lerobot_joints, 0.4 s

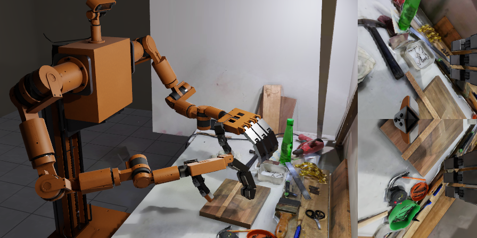R joints 122 -71 -129 -81 -125 2 134, 620 -188 90, 17 -17 -97, -92 33 -22, 87, tips -129 -39 142, -190 -138 128, -168 -169 126, -143 -195 112. L joints -113 -71 -49 86 -117 3 -71, 629 139 125, 5 21 -98, 97 23 10, 103, tips -131 43 141, -195 161 119, -171 191 117, -143 216 106. Torso joints 556. Base. Camera 925 -1447 861, -33 88 -34, 94 35 0
{"right_j1.pos": 121.7, "right_j2.pos": -70.6, "right_j3.pos": -129.4, "right_j4.pos": -81.4, "right_j5.pos": -124.7, "right_j6.pos": 2.2, "right_j7.pos": 134.3, "right_grip.pos": 76, "right_thumb_x.pos": -129.2, "right_thumb_y.pos": -39.0, "right_thumb_z.pos": 142.5, "right_index_x.pos": -189.6, "right_index_y.pos": -137.9, "right_index_z.pos": 128.4, "right_middle_x.pos": -167.5, "right_middle_y.pos": -169.1, "right_middle_z.pos": 125.8, "right_ring_x.pos": -142.8, "right_ring_y.pos": -195.3, "right_ring_z.pos": 112.3, "left_j1.pos": -112.6, "left_j2.pos": -71.2, "left_j3.pos": -49.1, "left_j4.pos": 85.7, "left_j5.pos": -117.2, "left_j6.pos": 3.4, "left_j7.pos": -71.3, "left_grip.pos": 85, "left_thumb_x.pos": -131.0, "left_thumb_y.pos": 43.2, "left_thumb_z.pos": 140.5, "left_index_x.pos": -195.3, "left_index_y.pos": 161.1, "left_index_z.pos": 119.0, "left_middle_x.pos": -170.9, "left_middle_y.pos": 191.2, "left_middle_z.pos": 117.5, "left_ring_x.pos": -142.6, "left_ring_y.pos": 215.5, "left_ring_z.pos": 105.5, "t1.pos": 556.0, "forward.pos": 0.0, "left.pos": 0.0, "turn_left.pos": 0.0}

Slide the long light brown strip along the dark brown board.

{"right_j1.pos": 124.7, "right_j2.pos": -80.4, "right_j3.pos": -130.2, "right_j4.pos": -73.0, "right_j5.pos": -126.2, "right_j6.pos": 1.5, "right_j7.pos": 132.4, "right_grip.pos": 53, "right_thumb_x.pos": -130.9, "right_thumb_y.pos": -46.4, "right_thumb_z.pos": 137.1, "right_index_x.pos": -160.9, "right_index_y.pos": -116.8, "right_index_z.pos": 132.6, "right_middle_x.pos": -138.8, "right_middle_y.pos": -146.4, "right_middle_z.pos": 130.5, "right_ring_x.pos": -116.0, "right_ring_y.pos": -172.6, "right_ring_z.pos": 117.4, "left_j1.pos": -103.5, "left_j2.pos": -62.9, "left_j3.pos": -42.9, "left_j4.pos": 105.3, "left_j5.pos": -123.3, "left_j6.pos": 38.4, "left_j7.pos": -67.5, "left_grip.pos": 73, "left_thumb_x.pos": -131.5, "left_thumb_y.pos": 47.2, "left_thumb_z.pos": 138.2, "left_index_x.pos": -181.3, "left_index_y.pos": 149.4, "left_index_z.pos": 124.7, "left_middle_x.pos": -156.9, "left_middle_y.pos": 178.7, "left_middle_z.pos": 123.6, "left_ring_x.pos": -129.6, "left_ring_y.pos": 203.1, "left_ring_z.pos": 111.6, "t1.pos": 556.0, "forward.pos": 0.0, "left.pos": -0.1, "turn_left.pos": -0.1}
